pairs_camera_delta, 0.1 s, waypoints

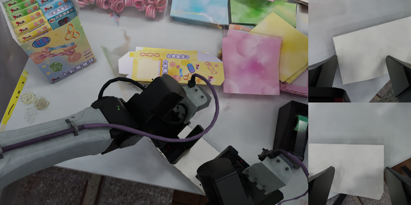R 166 175 622, 33 -25 91, 73 68 -8, 87. L 52 82 670, 60 14 79, 51 69 -51, 87. Camera 697, 0 -39 -92

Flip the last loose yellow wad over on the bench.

R: position x=-40 y=-3 z=+0 rotation rx=+2.6 ry=-9.6 rz=-13.0 | L: position x=-22 y=+11 z=-13 rotation rx=+2.5 ry=-1.1 rz=-14.0
